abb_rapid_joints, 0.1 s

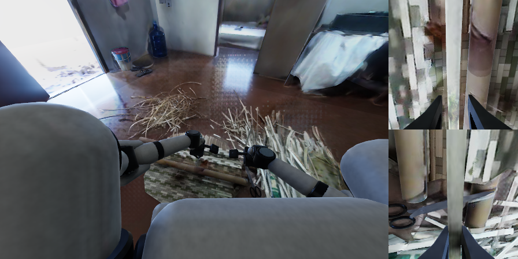R joints 3 47 -30 -122 -57 49 -73, 430 -221 140, 12 -6 -99, 97 -20 13, 10. L joints -32 21 -62 -82 -35 34 -62, 491 43 130, 3 -6 -100, -97 24 -4, 23. Torso joints 53. Base. Camera 67 62 776, 70 0 -71, 0 -100 -1
T_ROB_R: MoveAbsJ [3.2,47.1,-30.4,-121.8,-57.1,49.0,-73.4], vmax, fine, tool0;
T_ROB_R: g_MoveTo 10.4;
T_ROB_L: MoveAbsJ [-32.3,20.6,-62.0,-81.6,-35.1,34.1,-62.5], vmax, fine, tool0;
T_ROB_L: g_MoveTo 22.7;
Set_torso [52.8];
Set_base [0.0,0.0,0.0];

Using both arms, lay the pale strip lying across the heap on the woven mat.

T_ROB_R: g_MoveTo 6.7;
T_ROB_L: MoveAbsJ [-32.3,20.6,-61.9,-81.5,-35.1,34.0,-62.5], vmax, fine, tool0;
T_ROB_L: g_MoveTo 17.2;
